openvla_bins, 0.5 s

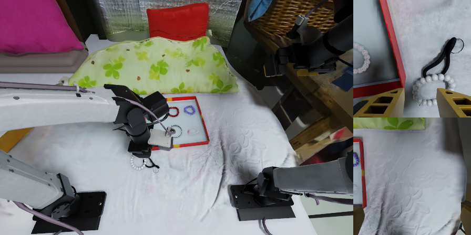R 325 -135 431, -5 17 98, 100 -4 6, 94. L -106 112 521, 5 61 79, -4 79 -61, 30. Camera 556, 3 -61 -79

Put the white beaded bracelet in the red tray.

128 128 128 128 128 128 255 115 142 118 126 132 143 75
